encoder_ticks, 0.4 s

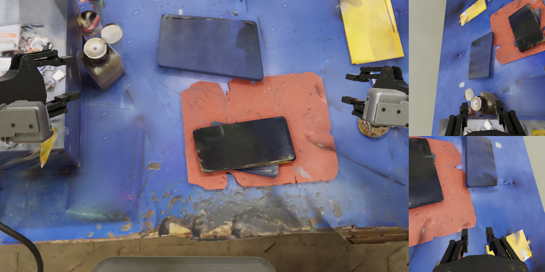R joints -4 43 3 -98 -13 -9 62, 430 -257 127, 46 60 -66, 85 -10 51, 28. L joints 4 55 6 -118 0 4 -49, 413 154 203, 47 -69 -55, -80 -8 -59, 42. Camera 143 -7 875, 27 -3 -96, -1 -100 3
2004,2536,2082,933,1904,1946,2757,28,2096,2677,2122,710,2043,2095,1491,42

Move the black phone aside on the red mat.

2091,2591,1960,971,1864,1811,2757,28,1927,2644,2297,735,2168,2046,1392,42
